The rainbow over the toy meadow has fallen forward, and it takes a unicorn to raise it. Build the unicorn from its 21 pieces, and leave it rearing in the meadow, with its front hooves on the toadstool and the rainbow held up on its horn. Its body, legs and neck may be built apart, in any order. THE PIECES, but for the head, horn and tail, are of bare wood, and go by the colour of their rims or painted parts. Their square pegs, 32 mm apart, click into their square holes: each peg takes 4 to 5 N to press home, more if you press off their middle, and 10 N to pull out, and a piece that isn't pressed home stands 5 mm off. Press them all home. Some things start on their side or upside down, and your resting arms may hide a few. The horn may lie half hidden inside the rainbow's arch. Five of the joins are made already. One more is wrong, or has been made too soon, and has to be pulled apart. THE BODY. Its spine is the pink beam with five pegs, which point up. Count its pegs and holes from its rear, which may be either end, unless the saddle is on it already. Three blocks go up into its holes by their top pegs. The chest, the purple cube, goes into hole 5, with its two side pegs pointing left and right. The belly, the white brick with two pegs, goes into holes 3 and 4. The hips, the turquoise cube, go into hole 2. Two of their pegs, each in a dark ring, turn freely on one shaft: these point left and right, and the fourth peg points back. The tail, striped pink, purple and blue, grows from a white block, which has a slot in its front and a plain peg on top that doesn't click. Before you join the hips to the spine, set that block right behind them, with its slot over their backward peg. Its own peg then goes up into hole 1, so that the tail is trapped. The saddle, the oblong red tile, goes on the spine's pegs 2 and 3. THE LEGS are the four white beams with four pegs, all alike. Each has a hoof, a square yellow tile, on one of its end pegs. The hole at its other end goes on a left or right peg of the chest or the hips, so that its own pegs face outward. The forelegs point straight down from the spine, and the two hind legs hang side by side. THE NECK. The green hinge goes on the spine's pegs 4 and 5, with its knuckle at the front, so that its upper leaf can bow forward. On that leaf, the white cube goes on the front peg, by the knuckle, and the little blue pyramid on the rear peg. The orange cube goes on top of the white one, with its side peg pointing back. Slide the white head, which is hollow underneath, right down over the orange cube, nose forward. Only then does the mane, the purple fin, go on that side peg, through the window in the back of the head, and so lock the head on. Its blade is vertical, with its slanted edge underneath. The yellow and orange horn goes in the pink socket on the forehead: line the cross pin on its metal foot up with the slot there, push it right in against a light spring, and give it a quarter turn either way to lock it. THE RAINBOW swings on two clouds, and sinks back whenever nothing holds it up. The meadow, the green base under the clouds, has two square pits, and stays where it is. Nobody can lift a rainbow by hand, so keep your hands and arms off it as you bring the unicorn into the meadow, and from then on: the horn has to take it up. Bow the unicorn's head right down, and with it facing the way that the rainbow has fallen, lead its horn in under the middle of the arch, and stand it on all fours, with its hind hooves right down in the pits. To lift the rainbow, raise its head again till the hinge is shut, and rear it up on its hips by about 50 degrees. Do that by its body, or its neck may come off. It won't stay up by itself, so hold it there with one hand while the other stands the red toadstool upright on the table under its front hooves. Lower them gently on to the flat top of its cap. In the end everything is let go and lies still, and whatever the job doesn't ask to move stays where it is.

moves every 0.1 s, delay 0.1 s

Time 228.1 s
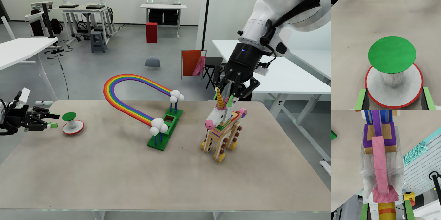C538 R546579357465588467568500427041e612510267 L390633392584546530534500406056e386520302

R512469510
R515466513
R509478509
R502493503
R498503499
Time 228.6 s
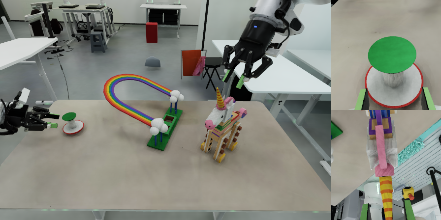C538 R551567361465588467568500427041e611510269 L390633392584546530534500406056e386520302

R499501500
hold
hold
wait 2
L513507505500498500500
L526514509500497500500
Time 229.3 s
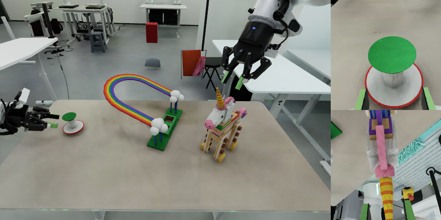C538 R550567361465588467568500427041e611510269 L390633392584546530534500406056e387520302

L531517511
L524514510
L511508506
L507506504
L503503502
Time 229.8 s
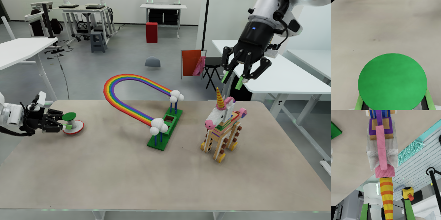C538 R550567361465588467568500427041e611510269 L402639396583546532536500407056e389521305

L501501501
hold
hold
L500501500500500500460
L500501500500500500460
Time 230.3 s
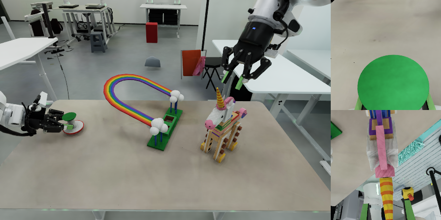C538 R550567361465588467568500427041e611510269 L402639397583546532536500407056e390521305

L500501500500500500460
L500500501500500500460
L500500500500500500464
L500500500500500500471
L500500500500500500471
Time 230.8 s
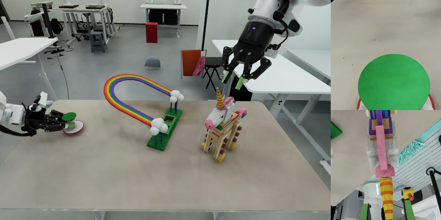C538 R550567361465588467568500427041e611510269 L402640397583546532536500407029e390521305

L500500500500500500471
L500490500
L500480500
L501470497491493497490
L502469493483486494490
L503483490477480492490
